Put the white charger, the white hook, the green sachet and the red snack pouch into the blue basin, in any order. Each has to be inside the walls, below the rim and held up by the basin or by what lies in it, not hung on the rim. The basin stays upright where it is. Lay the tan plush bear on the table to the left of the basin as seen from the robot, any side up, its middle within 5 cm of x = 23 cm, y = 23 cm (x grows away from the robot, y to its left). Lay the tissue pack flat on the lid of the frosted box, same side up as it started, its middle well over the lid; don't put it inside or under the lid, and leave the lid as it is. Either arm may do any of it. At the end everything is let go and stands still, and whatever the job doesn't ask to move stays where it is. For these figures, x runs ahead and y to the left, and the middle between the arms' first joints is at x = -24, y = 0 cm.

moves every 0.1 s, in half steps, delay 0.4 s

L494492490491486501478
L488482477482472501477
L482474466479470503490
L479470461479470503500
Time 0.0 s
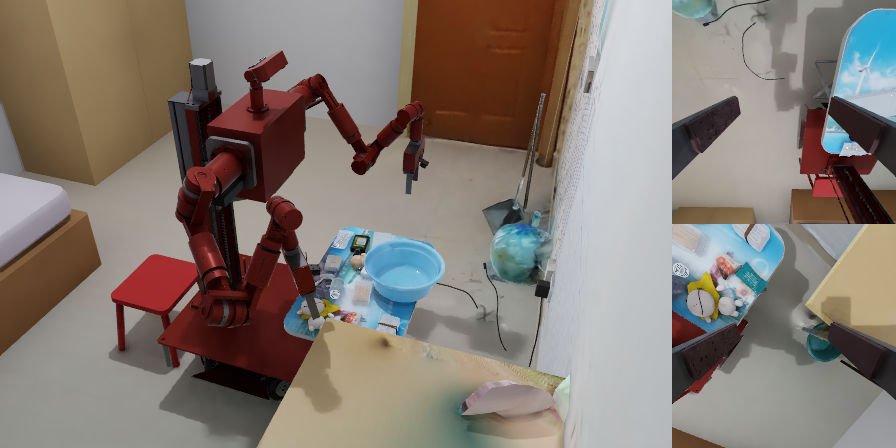C534 R483762543523597496528490405094e442740514 L572783729500600500466500406094e533757745

L488482477488484500500
L498494492
L501496497
L502496496
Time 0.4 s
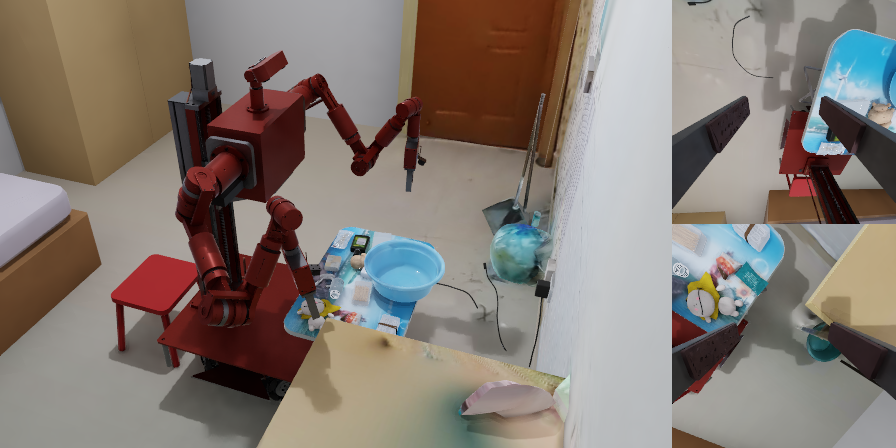C534 R483762543523597496528490405094e442740514 L568779723500599486488486402073e531757740

L502496496
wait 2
L500502496e499500498
L499508482502496499500e495504496
L495516464504494500500e489510493
L488522444503494498500e484514489
L481528430502494496500e477518486
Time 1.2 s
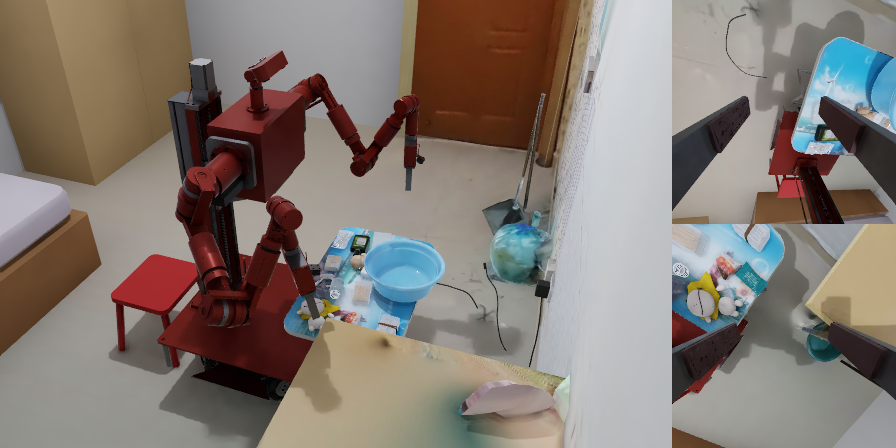C534 R483762543523597496528490405094e442740514 L568778722500599485489485402073e530757737

L470534415502494496500e472520484
L458536402501492497500e468520482
L443536392496492498500e464522479
L430534390495496499500e462522479
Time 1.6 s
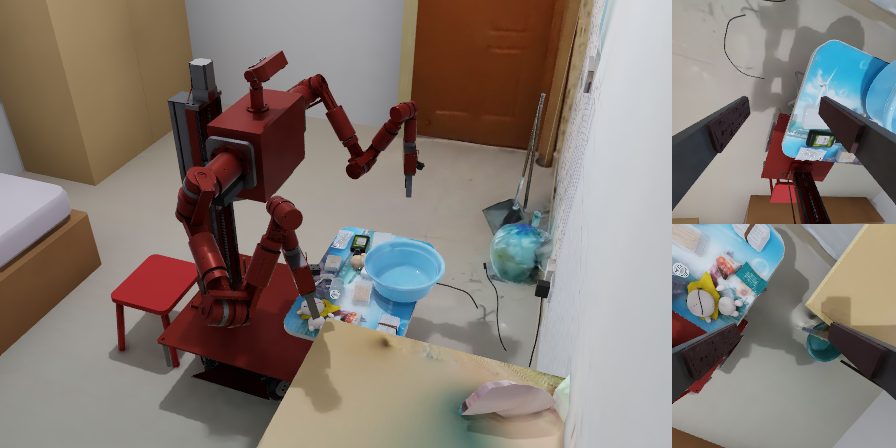C534 R483762543523597496528490405094e442740514 L566782711503599488494488401073e527759735

L419534392491496501500e462520479
L408528397489496502500e461518481
L404522406489494504500e464516482
L409516417490496506500e469512483
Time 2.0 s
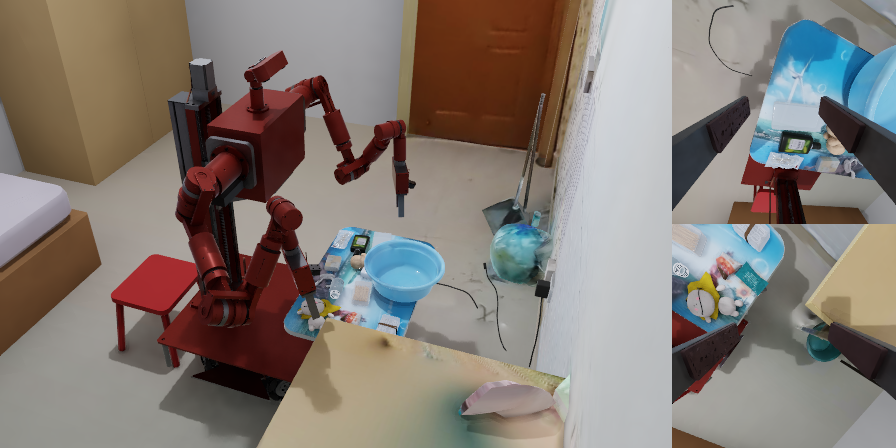C534 R483762543523597496528490405094e442740514 L554790688506599486499486401073e520764731

L419512434491498505500e473510486
L437508454493498504500e478508490
L464504475e488504496
L488500491e496502500
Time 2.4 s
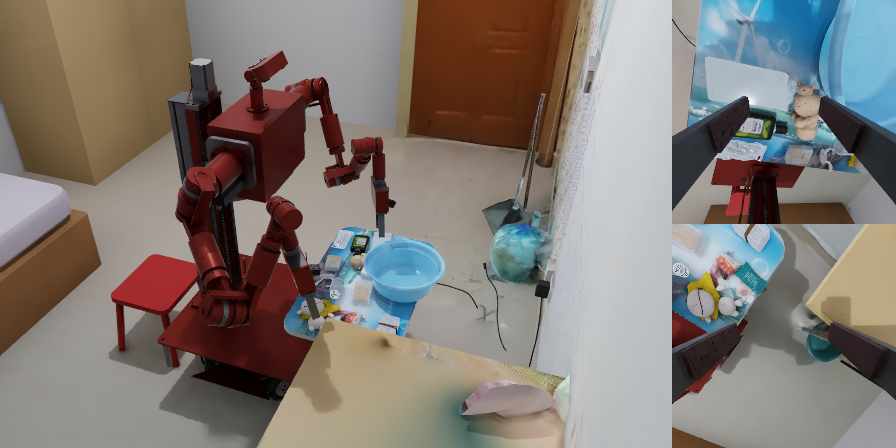C534 R483762543523597496528490405094e442740514 L533795666503597477505477403073e513767727

hold
hold
hold
hold
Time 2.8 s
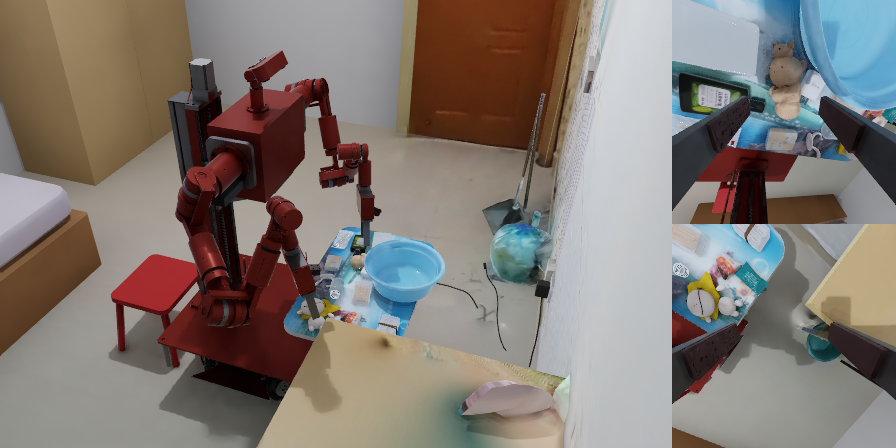C534 R483762543523597496528490405094e442740514 L526796661502597475505475403073e510768725

L500510496498500501500
L499522494
L499526494
L499524494
L500524493e509504518
L500526493500498500500e510502520
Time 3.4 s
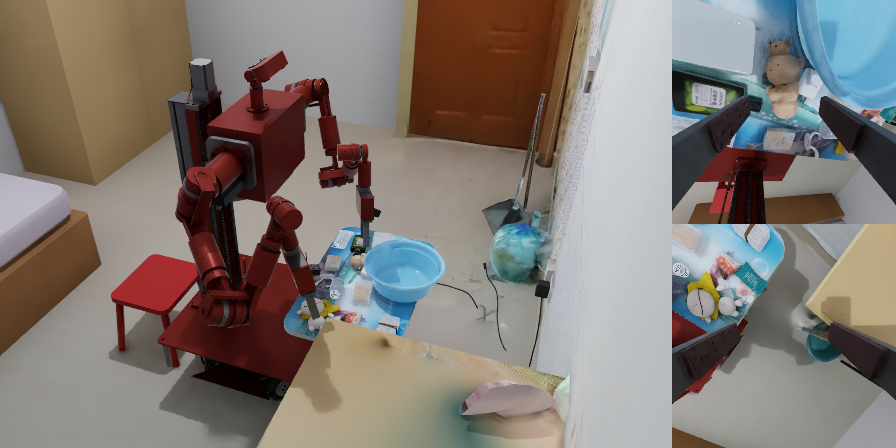C534 R483762543523597496528490405094e442740514 L525798659501596473506473404073e509769726

L501524495
L499524494
L499524494
L500524493
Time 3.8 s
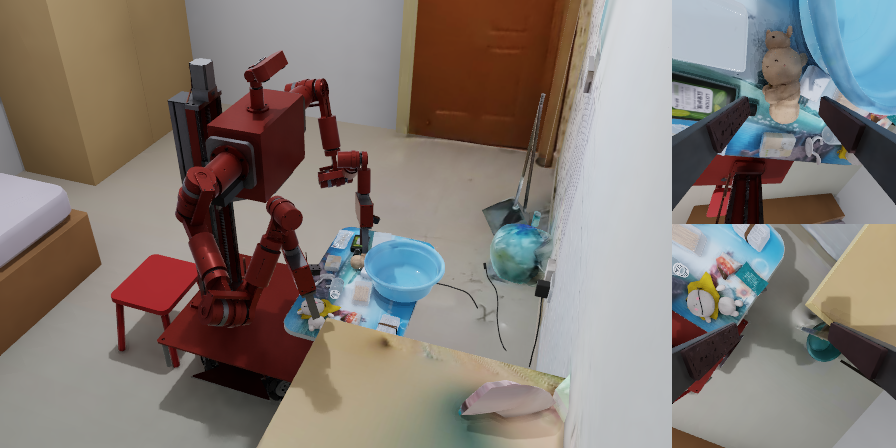C534 R483762543523597496528490405094e442740514 L524803658501596474506474404073e509770728

L500524493
L500526496
L500522496
L500518496
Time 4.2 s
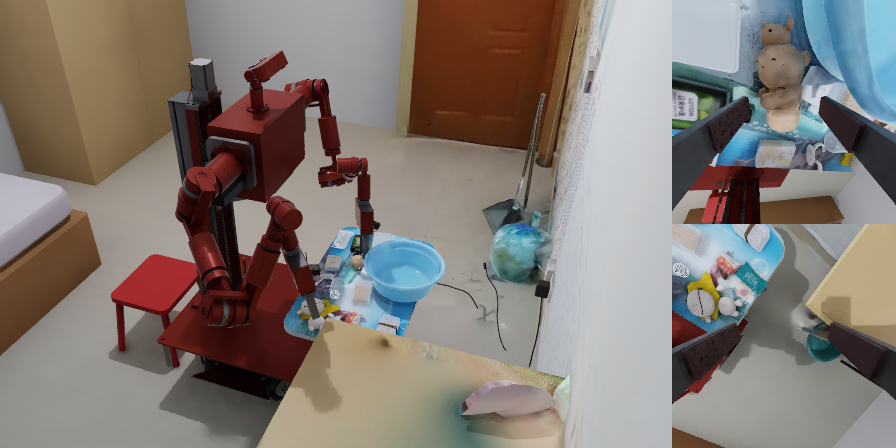C534 R483762543523597496528490405094e442740514 L525809656502596473507473404073e509771730

L500512496
L501508497
L502504499498500501460
L500502500498500501460
